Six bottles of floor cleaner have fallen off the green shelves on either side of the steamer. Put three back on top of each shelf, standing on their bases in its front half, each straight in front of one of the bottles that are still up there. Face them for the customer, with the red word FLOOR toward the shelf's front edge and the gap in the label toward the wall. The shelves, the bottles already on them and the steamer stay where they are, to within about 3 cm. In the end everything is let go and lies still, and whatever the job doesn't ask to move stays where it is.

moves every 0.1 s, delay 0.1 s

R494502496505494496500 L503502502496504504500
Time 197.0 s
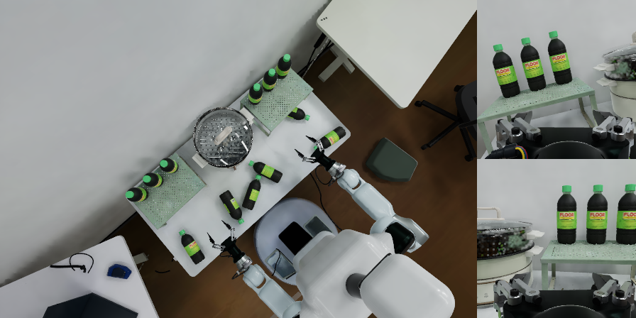C583 R576852315425511566566501575090e685819197 L466851210437510577577520561090e576823093

R488504491509489492500 L506503504493507509500
R486506491511487491500 L507505504492508511500e467492472
R485504490511486491500 L507507504491509510500e462490469
R485506491511486490500 L510507505490510511500
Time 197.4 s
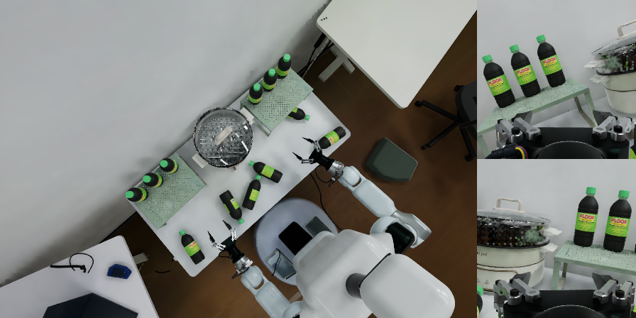C583 R571854311418512556554485583090e687818202 L468852211442509581578535552090e570822088

R485505491511486491500 L509506505491509511500
R486505491511486491500 L508506504492509510500
R487505491512486491500 L507505504492509510500e478493488
R487505491512486491500 L507506503492509510500e478493488
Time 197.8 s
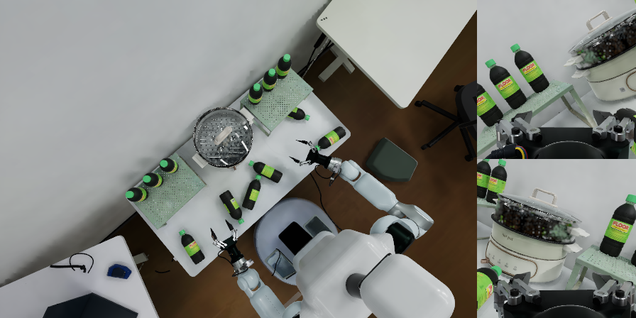C583 R565856307410516540533465588090e690816212 L471854213452511587577553536090e560819082

R487506491511486491500 L507505504492509511500
R486505491511485491500 L507506504491509511500
R487504492511485491500 L507505504492509511500
R487504492512486492500 L506504504492509511500
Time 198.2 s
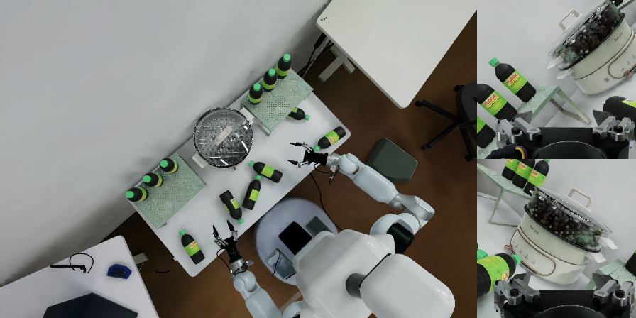C583 R559858302406523524510449586090e690814222 L474856214461515591571568519090e553817078

R488505492512486492500 L506505503492509510500
R488506491511486492500 L506504503492509511500
R489504492512486492500 L506504504492509511500
R489504492512486492500 L506504504492509511500
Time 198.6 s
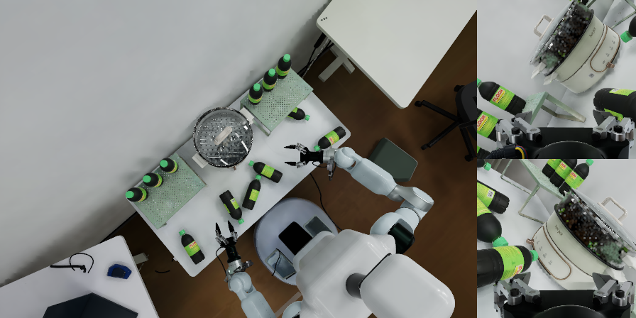C583 R554861298406532510486436576090e689812232 L476858215470520593560580502090e546814076

R489504492511486492500 L506503504493510511500
R490504493511486492500 L506503504493510511500
R491503493512485492500 L505505503492509511500
R491503493512485492500 L506505503492509511500
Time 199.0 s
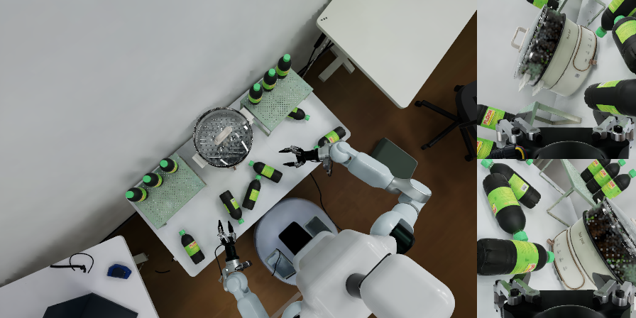C583 R550864293410543497464428560090e687811241 L478859217478526594545588486090e538812075

R491503494512486492500 L506503503493509511500
R491503494512486493500 L506502503493509511500
R491502493512486493500 L506503503493510511500
R492502493512486493500e489492523 L506503503493510511500
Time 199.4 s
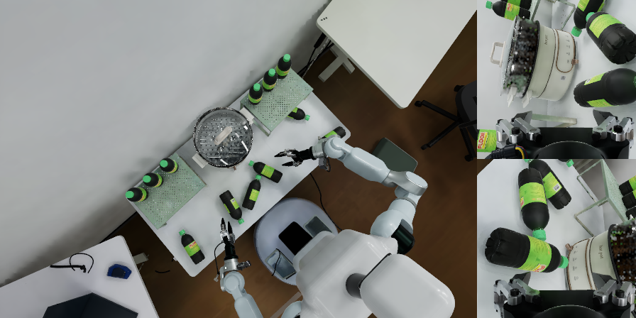C583 R547866290417555487445426538090e683809250 L480861217485534593528592471090e532809074

R492501493512486493500e489491524 L505504503493509511500
R494502494513486492500 L506503503493509511500
R493501493512485493500 L506503503493510511500
R492501492512485493500 L505502503493510511500
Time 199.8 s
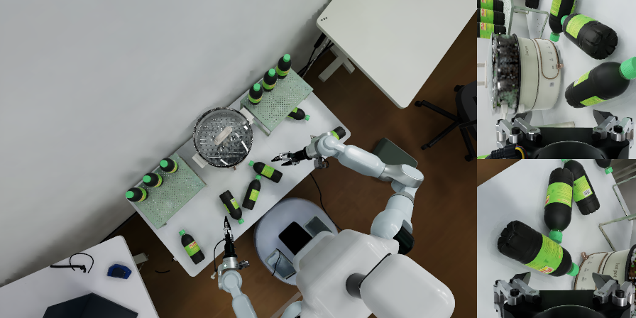C583 R545869286428567482431429513090e678807257 L482863218491541591508591459090e525807074

R492501494512486494500 L505502503493509511500
R492500492512486494500e485491521 L506502503493510511500
R493501493512486493500e485489522 L506503502493510511500
R495501495513485493500 L504503502493509511500
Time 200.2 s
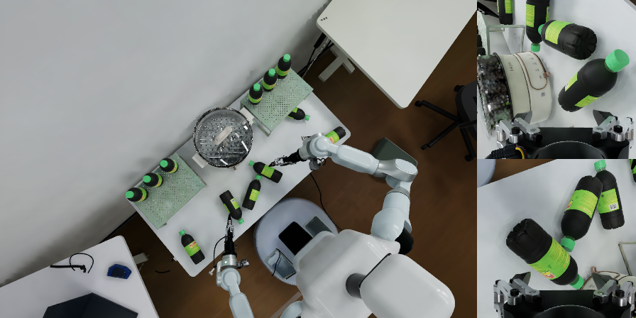C583 R543871282440577480424437487090e672806264 L484865219496550587488586450090e518804074

R494501496512486494500 L505503502493510511500
R493501493511486494500 L505502502494510512500
R493501492512485494500e481489520 L504502502494509512500
R492500493512485494500e480485522 L506502501493510511500
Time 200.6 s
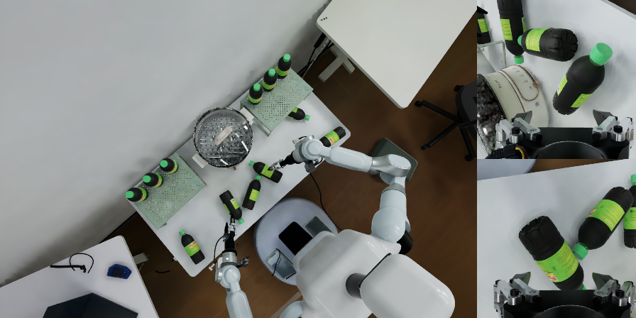C583 R542873280452586483423450461090e665805269 L485867219498558582467577445090e512802076

R495500496513486493500 L505501502493510511500
R495500497513486493500 L504501502494510511500
R493500492511485494500e478490516 L505502501494510511500
R493500493511485494500e478486518 L504502500494509512500
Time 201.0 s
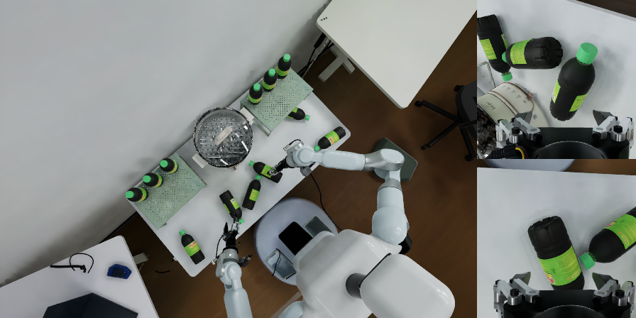C583 R542875278465593490428467439090e658802276 L487868219499565576447564444090e506800078

R495500497513485494500 L505501501494509512500
R495500496513486494500 L505502501494510511500
R494500493512486494500e474480518 L504501502494510511500e482492508
R495500495512485493500e472473521 L503502500494509511500e481491508
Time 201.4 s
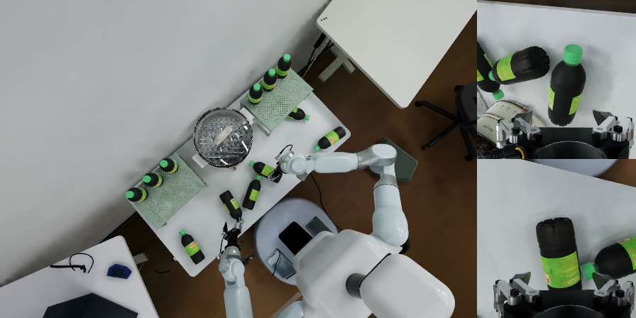C583 R541876276475597501440485421090e649798281 L488869219496571570430549447090e502799080

R495499498513485493500 L504501500494510512500
R496498499508490497500 L504501500496506507500
R496498497502496500500e493491505 L503498502
Re498494503
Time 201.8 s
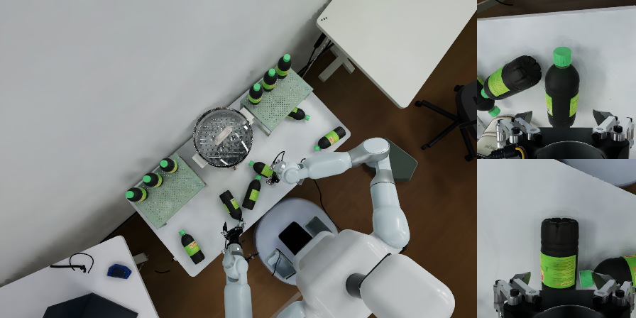C583 R540876275481598510453500412090e641791287 L489870219494575566420536452090e498797083

hold
hold
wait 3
R499508501 L498513508
R498517502 L495525516
